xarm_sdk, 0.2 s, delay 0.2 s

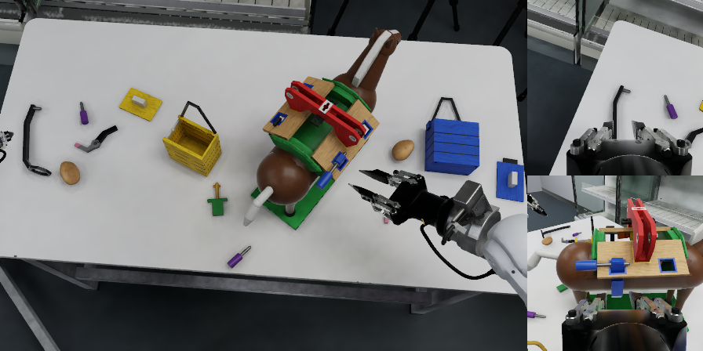R 513 -202 197, 51 70 -50, 81 -59 -1, 32. L 616 512 103, 60 -3 -80, 21 -96 19, 26. Camera 184 -41 1081, 35 1 -94, 4 -100 0
right.set_servo_cartesian([513.5, -202.2, 196.8, -179.3, -59.7, 53.2])
right.set_gripper_position(312)
left.set_servo_cartesian([615.7, 511.5, 102.9, 166.3, -34.8, 20.5])
left.set_gripper_position(249)

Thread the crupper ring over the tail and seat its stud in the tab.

right.set_servo_cartesian([513.6, -202.4, 196.8, -179.3, -59.8, 53.2])
right.set_gripper_position(323)
left.set_servo_cartesian([614.5, 512.4, 73.0, 166.6, -34.7, 20.2])
left.set_gripper_position(255)
